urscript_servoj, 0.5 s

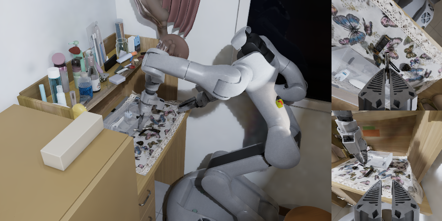R joints -113 3 4 -156 -9 -32 22, 346 -182 91, 82 21 -53, 25 -97 -1, 38. L joints -55 10 131 -98 -13 28 -54, 514 42 49, 23 16 -96, -56 83 0, 13. Camera -124 1236 1090, 31 -77 -56, -93 -37 0
servoj([-1.9771, 0.0491, 0.0681, -2.7156, -0.1564, -0.5628, 0.3837]) # right
rq_move(175) # right
servoj([-0.9521, 0.1734, 2.2804, -1.7185, -0.2300, 0.4941, -0.9397]) # left
rq_move(227) # left

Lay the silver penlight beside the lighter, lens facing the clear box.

rq_move(173) # right
servoj([-0.9822, 0.1836, 2.2682, -1.7686, -0.2493, 0.5211, -0.9480]) # left
rq_move(237) # left
